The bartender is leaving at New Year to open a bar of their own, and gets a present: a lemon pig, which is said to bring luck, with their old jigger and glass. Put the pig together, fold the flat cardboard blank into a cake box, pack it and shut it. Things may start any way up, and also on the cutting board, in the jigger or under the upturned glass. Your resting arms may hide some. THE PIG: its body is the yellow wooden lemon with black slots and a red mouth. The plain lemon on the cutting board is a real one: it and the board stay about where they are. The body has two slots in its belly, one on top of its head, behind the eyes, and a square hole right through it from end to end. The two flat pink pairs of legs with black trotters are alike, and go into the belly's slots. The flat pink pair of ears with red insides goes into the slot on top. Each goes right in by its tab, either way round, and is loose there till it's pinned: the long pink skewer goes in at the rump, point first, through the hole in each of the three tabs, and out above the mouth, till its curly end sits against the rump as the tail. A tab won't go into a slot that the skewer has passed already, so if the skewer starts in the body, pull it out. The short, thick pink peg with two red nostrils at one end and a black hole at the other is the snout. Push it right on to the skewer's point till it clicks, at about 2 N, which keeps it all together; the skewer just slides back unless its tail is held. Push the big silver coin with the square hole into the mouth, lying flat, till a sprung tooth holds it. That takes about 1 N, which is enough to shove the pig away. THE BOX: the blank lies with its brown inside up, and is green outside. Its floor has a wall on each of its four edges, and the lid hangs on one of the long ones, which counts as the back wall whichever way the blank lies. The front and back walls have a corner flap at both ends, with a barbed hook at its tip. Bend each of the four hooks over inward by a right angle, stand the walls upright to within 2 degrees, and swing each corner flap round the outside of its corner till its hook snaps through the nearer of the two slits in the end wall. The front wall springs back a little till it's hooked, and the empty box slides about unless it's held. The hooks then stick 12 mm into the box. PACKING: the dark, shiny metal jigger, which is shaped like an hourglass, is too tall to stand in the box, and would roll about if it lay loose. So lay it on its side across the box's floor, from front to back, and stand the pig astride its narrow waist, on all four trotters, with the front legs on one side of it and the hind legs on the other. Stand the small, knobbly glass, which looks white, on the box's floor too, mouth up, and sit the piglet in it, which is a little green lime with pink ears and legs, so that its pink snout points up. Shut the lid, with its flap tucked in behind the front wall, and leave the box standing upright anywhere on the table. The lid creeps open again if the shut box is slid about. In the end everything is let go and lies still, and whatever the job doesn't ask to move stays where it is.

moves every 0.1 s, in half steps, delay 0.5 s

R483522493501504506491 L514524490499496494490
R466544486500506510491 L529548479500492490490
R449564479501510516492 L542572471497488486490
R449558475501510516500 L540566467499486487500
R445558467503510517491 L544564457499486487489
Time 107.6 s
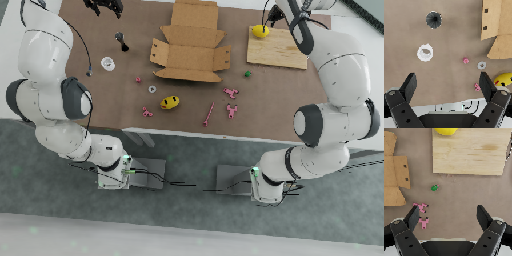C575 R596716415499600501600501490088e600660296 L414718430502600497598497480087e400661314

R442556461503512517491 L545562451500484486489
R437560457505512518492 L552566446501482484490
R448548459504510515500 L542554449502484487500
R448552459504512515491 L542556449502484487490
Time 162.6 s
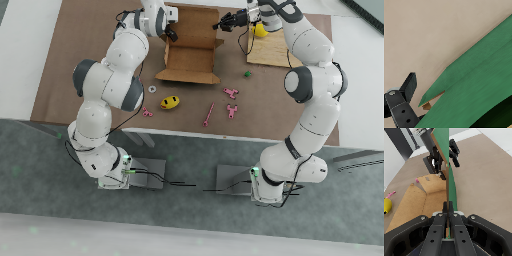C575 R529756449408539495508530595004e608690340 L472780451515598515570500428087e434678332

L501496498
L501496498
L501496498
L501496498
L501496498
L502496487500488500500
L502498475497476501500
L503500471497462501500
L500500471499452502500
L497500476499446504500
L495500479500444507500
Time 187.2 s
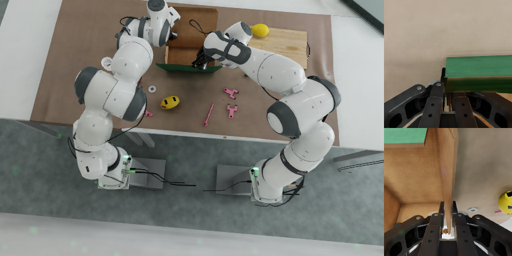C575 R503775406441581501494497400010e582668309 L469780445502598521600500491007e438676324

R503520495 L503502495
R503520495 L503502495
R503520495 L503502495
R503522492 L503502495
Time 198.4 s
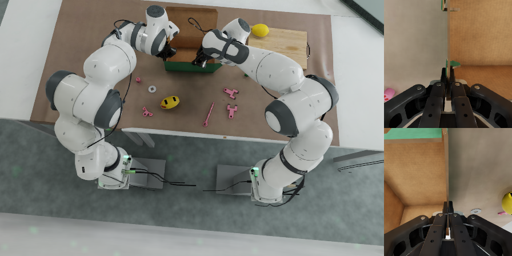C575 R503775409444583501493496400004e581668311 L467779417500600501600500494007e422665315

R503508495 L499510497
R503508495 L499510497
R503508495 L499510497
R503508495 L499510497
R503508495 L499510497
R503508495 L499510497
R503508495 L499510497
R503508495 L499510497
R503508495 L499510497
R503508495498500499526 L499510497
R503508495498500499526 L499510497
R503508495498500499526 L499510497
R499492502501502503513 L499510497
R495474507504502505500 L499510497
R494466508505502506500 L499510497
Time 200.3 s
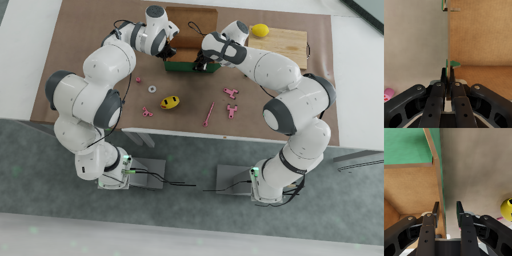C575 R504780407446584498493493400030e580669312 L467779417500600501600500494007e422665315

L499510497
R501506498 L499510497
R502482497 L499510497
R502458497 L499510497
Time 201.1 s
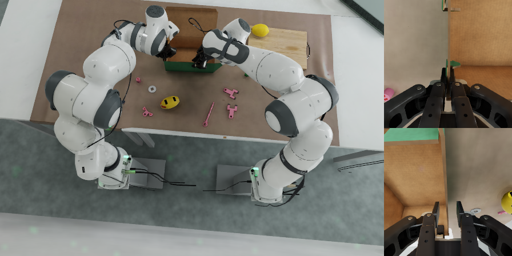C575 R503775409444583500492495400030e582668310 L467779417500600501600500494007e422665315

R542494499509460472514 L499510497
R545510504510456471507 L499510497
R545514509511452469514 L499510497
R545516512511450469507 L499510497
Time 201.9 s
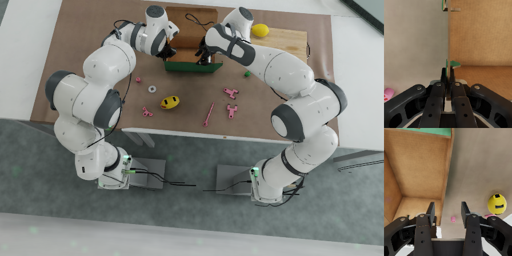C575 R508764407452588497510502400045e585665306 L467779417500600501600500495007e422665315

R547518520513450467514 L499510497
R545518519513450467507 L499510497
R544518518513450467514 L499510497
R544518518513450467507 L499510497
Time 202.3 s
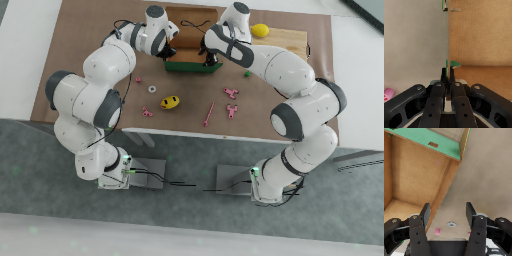C575 R515765407465593494533507406059e584666307 L467779417500600501600500495007e422665315

R544516518513450467514 L499510497
R546516517514452466507 L499510497
R535512516510466475507 L499510497
R524510511505478482500 L499510497
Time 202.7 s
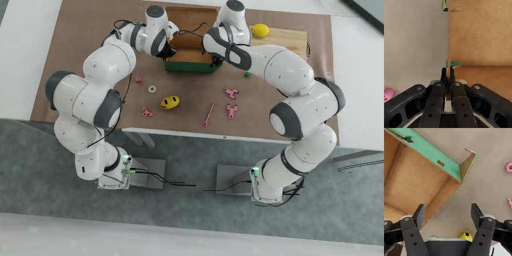C575 R521766408479598495555507417074e584666307 L467779417500600501600500495007e422665315

R516510508501488488500 L499510497
R516510508500492490500 L499510497
R514510507500494490500 L499510497
R514510507500496490500 L499510497
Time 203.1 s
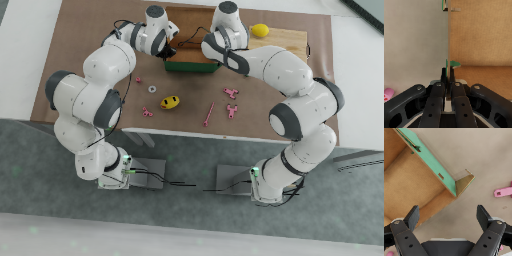C575 R527768409493600499574505433088e583666307 L467779417500600501600500495007e422665315

R510526510500498493500 L499510497
R504536508 L499510497
R502542508 L499510497
R499532509 L499510497
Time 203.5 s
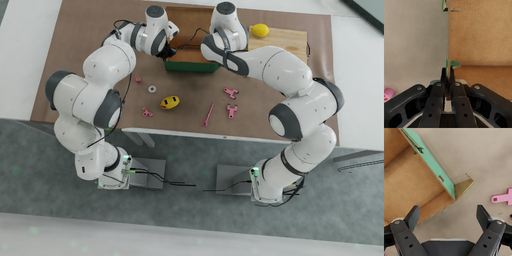C575 R528768409496600500577503437088e583666307 L467779417500600501600500495007e422665315

R496528509 L499510497
R497522508 L499510497
R497520508 L499510497
R498520506 L499510497
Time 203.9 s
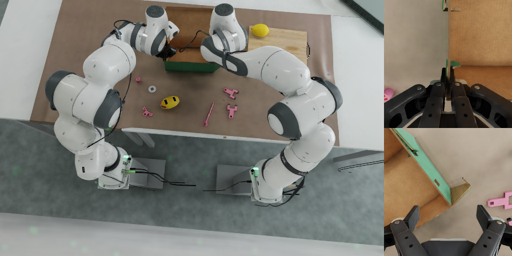C575 R530771409499600499578500438088e582667308 L467779417500600501600500495007e422665315

R499522504 L499510497
R499522504 L499510497
R499520502 L499510497
R499514502 L499510497
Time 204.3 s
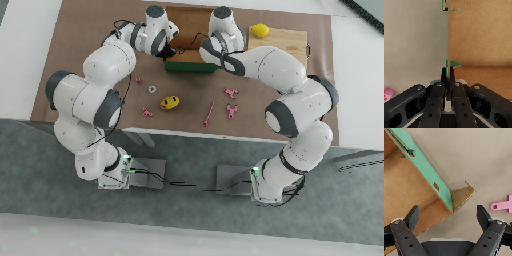C575 R529776409500600499578499438088e581668310 L467779417500600501600500495007e422665315

R499510502 L499510497
R498504503 L499510497
R498502503 L499510497
R498502503 L499510497
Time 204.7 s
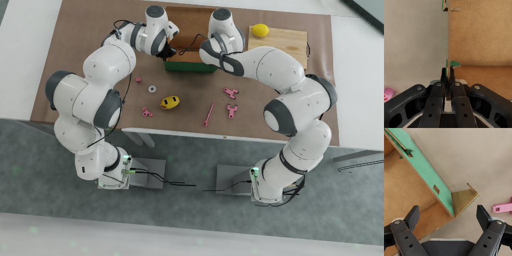C575 R529778410500600499578499438088e581669311 L467779417500600501600500495007e422665315

R498502503 L499510497
L499510497
L499510497
L499510497
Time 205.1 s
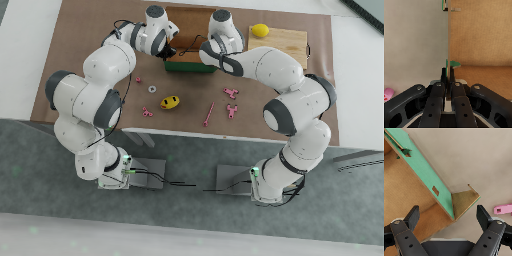C575 R529780410500600499578499438088e580669312 L467779417500600501600500495007e422665315

L499510497
L499510497
R501498498 L499510497
R501498498 L499510497
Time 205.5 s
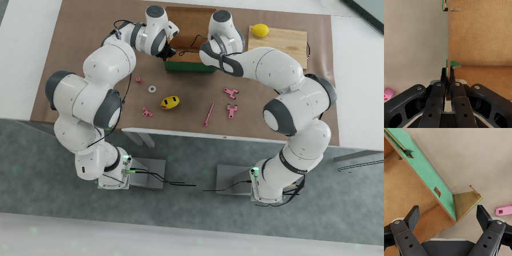C575 R529780410499600500578500438088e580669312 L467779417500600501600500495007e422665315

R502496501500486500500 L499510497
R499496504500470500500 L499510497
R497496508500458500500 L499510497
R492496512500454500500 L499510497
R488496514500452500500 L499510497
R484496516500450500500 L499510497
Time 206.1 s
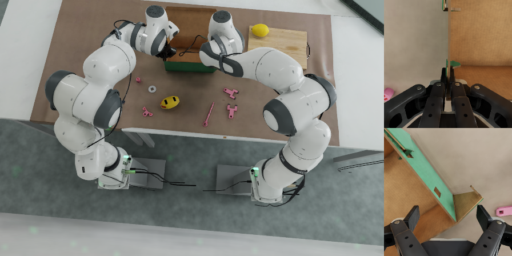C575 R529780410499600500579501438088e580669312 L467779417500600501600500495007e422665315

R483496518500450500494 L499510497
R485498519499450502494 L499510497
R495498518499458502460 L499510497
R504500519499466502464 L499510497
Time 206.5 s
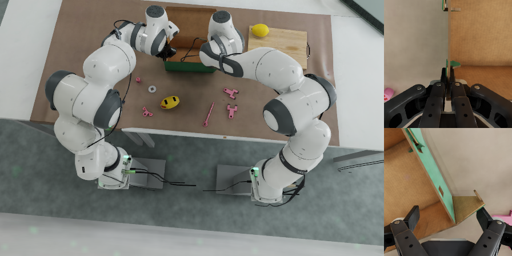C575 R529780410500600501589500455088e580669312 L467779417500600501600500495007e422665315

R511500520499474502466 L499510497
R508500517499480502482 L499510497
R507500514499486502464 L499510497
R508500513499490502466 L499510497
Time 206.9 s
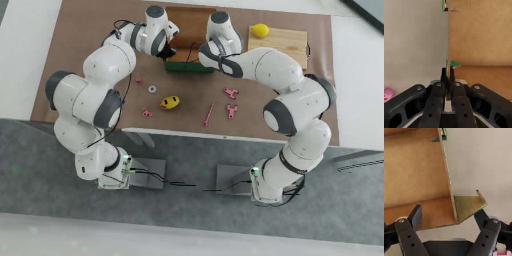C575 R528780410500600501598500479081e580669312 L467779417500600501600500495007e422665315

R507500512499494502468 L499510497
R502500508499496502472 L499510497
R495500507499498502488 L499510497
R495500507499498502489 L499510497
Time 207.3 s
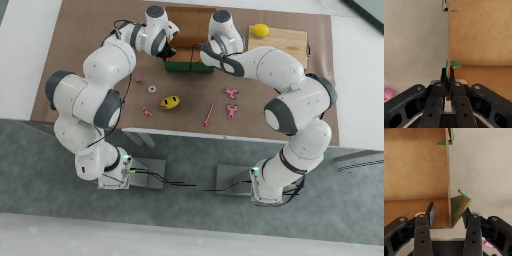C575 R530780411500600501600500492045e581669312 L467779417500600501600500495007e422665315

R498500506499498502494 L497510498
R498500506499498502494 L497510498
R498500506499498502494 L497510498
R498500506 L497510498
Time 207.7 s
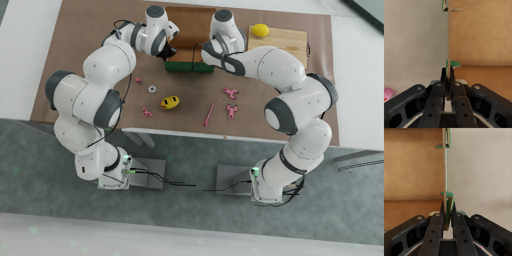C575 R531780412500600501600500494009e581669312 L467779417500600502600500495007e422665315

R498500506 L497510498
R498500506 L497510498
R498500506 L497510498
R498502506 L497510498
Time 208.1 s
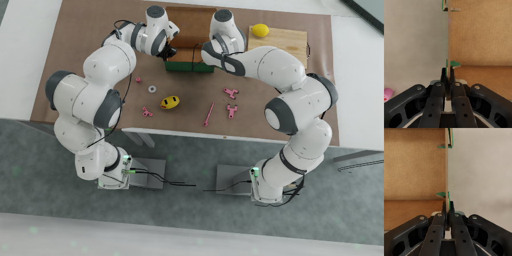C575 R531780412500600501600500495006e582669312 L467779417500600502600500495007e422665315

R498504503 L497510498
R498504503 L497510498
R497504501 L497510498
R497504501 L497510498
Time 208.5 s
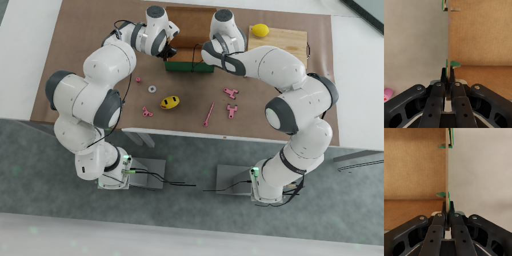C575 R531780412500600501600500495006e582669313 L467779417500600502600500495007e422665315

R497504501 L497510498
R497504501 L497510498
R497504501 L497510498
R497504501 L497510498
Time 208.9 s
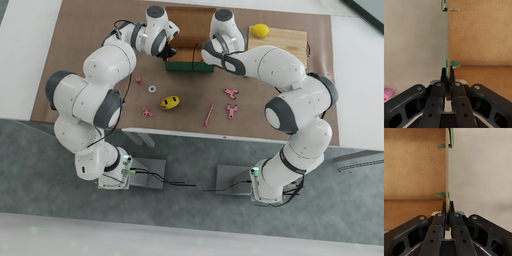C575 R531780413500600501600500496006e582669313 L467779417500600502600500495007e422665315

R497504501 L497510498
R497504501 L497510498
R497504501 L497510498
R497504501 L497510498
R497504501 L497510498
R497504501 L497510498
R497504501498502499524 L497510498497502501523
R497504501500502500524 L497510498497502501523
R497504501500502500524 L497510498497502501523
R499500497500502500511 L499504502499502502513
R501492496 L502494511
R501486496 L503490514
R502486494 L503490514
R501488491 L503490514
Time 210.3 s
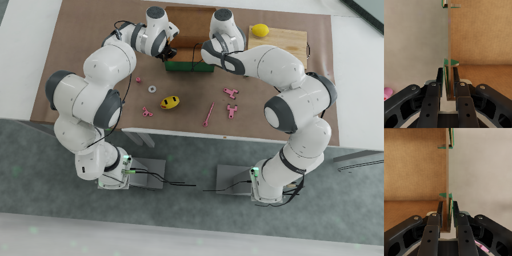C575 R531781413500600501600500496024e581670314 L467780415500600501600500495023e422665315

R502490489 L502492511
R502492489 L500496507
R505496489
R505476489 L497478501
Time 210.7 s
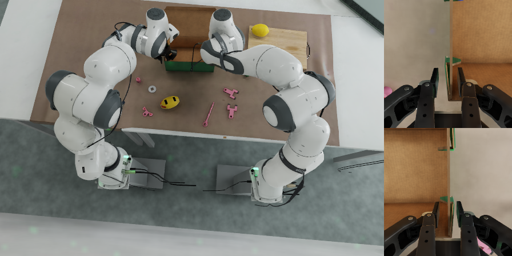C575 R531782414500600500600500495030e581671315 L467781415500600500600500495030e422665315

R507454490 L497452498
R507430490 L497428498
R506416492 L496412495
R502436497 L466432489498492499540
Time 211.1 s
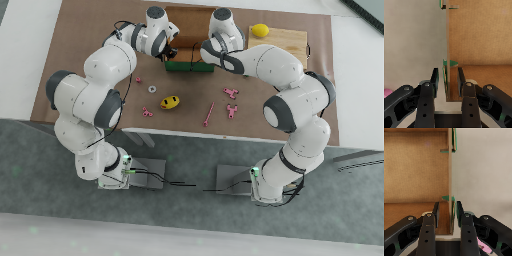C575 R530780414500600501600501495030e581670314 L467780416500600501600500494030e422666315

R500462500 L438458482499484497540
R499488504 L411482478499480497540
R498504506 L427496472498484496538
R508504506499490504525 L426502466497484493526
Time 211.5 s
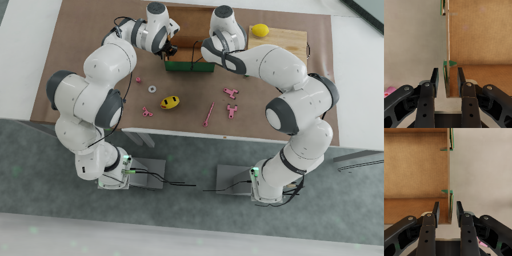C575 R531774413499600501600501495030e582669312 L467775418499600501600501494030e422665315

R521502505503482509525 L425504468499482494514
R531498504507474514524 L414506470501480496500
R534498504508478513510 L437504472502486494500
R540496498510478514500 L436502473501484491500
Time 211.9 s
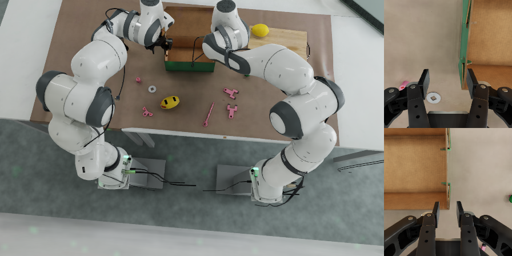C575 R531767412499600502600501495030e584667308 L459769420497600501600503499062e416664315

R541494494510474517500 L433502474503484492500
R542494492514470519500 L419504476503480492500
R539496493511476515500 L441502477503486492500
R542498492513476513500 L439502475504484491500
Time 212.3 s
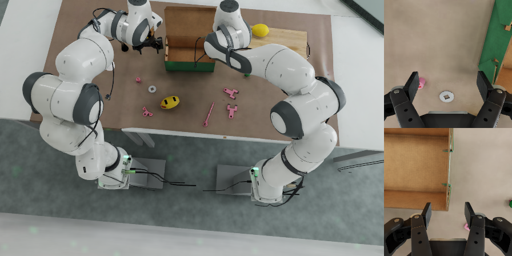C575 R532767413495600503600505502055e585666308 L447769420496600499600504507082e408662315

R540498491511474515500 L436502476505484493500
R543498493515472517500 L426504476505482493500
R538498494513478513500 L448504477505486493500
R539498495513478513500 L445504477506484492500
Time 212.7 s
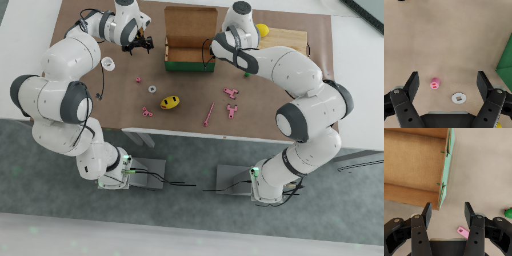C575 R537767413487599506598512513055e588664304 L435770419496600499599504515082e400661314

R539496493513474513500 L440504478505484493500
R542496495515470517500 L427506479505482493500
R537498496513478513500 L446506480505486493500
R541498497514478512500 L446508480505484493500
